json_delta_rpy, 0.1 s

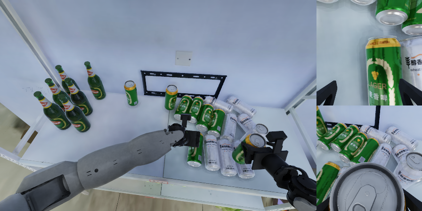R 442 -243 225, 85 18 -50, 21 -98 1, 67. L 496 -23 89, 40 -32 -86, -14 -95 28, 80. Base. Head 8 52. Camera 149 68 767, 61 9 -79, 15 -99 0

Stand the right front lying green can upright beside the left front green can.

{"right": {"grip": 0.29}, "left": {"position": {"x": 4.1, "y": -0.4, "z": 2.8}, "rotation": {"roll": 0.1, "pitch": 0.5, "yaw": 0.2}, "grip": 0.90}}
